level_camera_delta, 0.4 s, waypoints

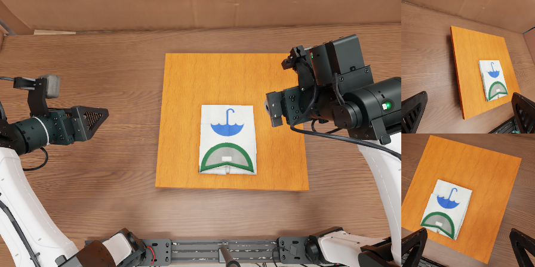R 164 557 265, -23 86 45, 95 10 30, 97. L -263 554 238, 51 64 58, 85 -49 -21, 97. Camera 888, -4 94 33, 100 4 0

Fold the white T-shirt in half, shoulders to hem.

R503497502495506505501 L500500500500500500501
